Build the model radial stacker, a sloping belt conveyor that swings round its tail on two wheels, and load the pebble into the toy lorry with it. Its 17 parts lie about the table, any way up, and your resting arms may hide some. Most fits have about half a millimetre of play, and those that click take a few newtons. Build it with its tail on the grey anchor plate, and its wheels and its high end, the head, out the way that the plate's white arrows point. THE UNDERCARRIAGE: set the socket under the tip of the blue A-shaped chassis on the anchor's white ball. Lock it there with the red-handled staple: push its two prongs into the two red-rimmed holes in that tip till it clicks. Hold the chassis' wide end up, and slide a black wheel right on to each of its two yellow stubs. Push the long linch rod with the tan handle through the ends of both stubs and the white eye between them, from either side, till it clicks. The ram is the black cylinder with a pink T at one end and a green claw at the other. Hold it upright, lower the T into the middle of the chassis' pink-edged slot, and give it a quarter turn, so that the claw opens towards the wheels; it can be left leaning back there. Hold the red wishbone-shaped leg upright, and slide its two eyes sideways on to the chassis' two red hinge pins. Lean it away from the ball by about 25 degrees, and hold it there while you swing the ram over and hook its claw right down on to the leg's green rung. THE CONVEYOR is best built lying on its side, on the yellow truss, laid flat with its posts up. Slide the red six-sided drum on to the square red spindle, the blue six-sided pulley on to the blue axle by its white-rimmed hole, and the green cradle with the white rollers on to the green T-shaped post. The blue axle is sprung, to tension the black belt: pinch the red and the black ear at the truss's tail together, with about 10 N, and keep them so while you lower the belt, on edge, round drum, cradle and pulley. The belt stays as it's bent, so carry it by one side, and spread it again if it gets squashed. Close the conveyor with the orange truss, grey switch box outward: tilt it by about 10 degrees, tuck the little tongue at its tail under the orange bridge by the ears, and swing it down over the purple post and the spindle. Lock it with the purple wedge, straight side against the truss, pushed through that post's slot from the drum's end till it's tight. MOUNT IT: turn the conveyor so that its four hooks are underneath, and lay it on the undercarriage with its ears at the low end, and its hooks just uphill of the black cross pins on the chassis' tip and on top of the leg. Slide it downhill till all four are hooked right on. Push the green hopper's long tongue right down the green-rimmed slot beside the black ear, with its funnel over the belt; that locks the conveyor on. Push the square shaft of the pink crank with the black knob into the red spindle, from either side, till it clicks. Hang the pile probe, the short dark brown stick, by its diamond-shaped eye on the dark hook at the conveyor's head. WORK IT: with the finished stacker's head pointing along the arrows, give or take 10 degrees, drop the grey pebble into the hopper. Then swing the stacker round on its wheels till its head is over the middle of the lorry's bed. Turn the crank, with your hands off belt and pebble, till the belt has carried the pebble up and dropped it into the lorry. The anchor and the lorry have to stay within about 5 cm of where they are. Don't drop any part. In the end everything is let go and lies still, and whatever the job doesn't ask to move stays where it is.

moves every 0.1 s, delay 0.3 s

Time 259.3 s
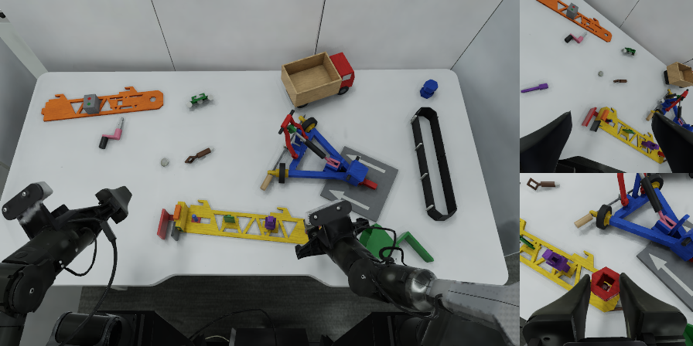C566 R526690306470572562591503541030 L431649300512570570583454532090

R498497501
R498497501
R498497501
R499497501
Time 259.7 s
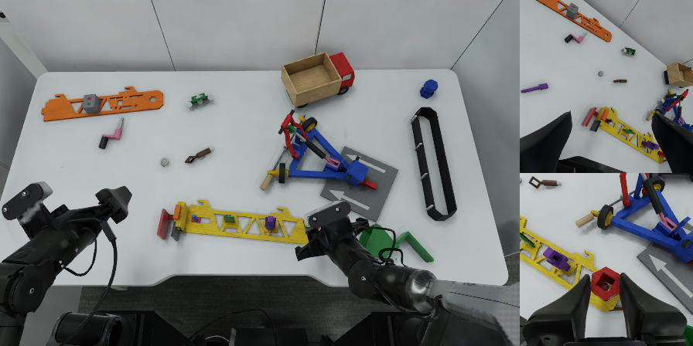C566 R526690306470572562590501543030 L431649300512570570583454532090

R499497501
R499497501
R499497500
R499498500
R499498501
R499498500
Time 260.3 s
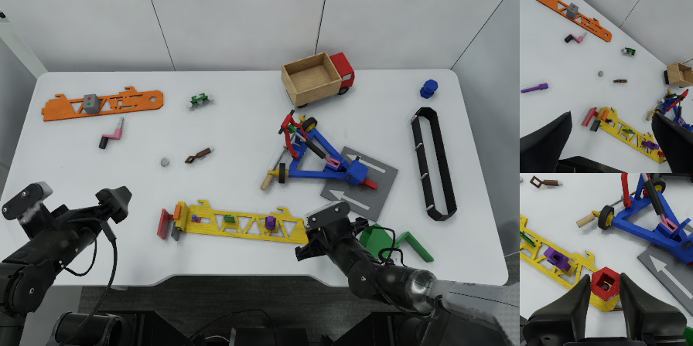C566 R525690306469572562590500544030 L431649300512570570583454532090

R499498500
hold
hold
hold
hold
